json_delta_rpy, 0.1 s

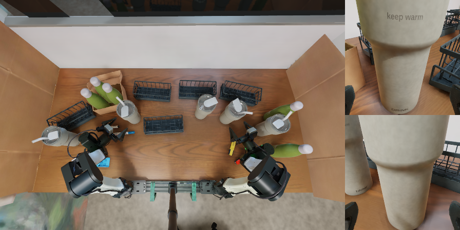R 327 -367 109, 92 38 -13, 38 -93 -2, 91. L 341 298 109, 75 -65 -14, -65 -76 4, 91. Camera 149 2 981, 27 0 -96, 0 -100 0

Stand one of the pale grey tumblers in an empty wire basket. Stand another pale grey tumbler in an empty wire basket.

{"right": {"position": {"x": 0.4, "y": 0.4, "z": 0.2}}, "left": {"position": {"x": -0.3, "y": -0.3, "z": -0.6}, "rotation": {"roll": -0.3, "pitch": 0.3, "yaw": 0.0}}}
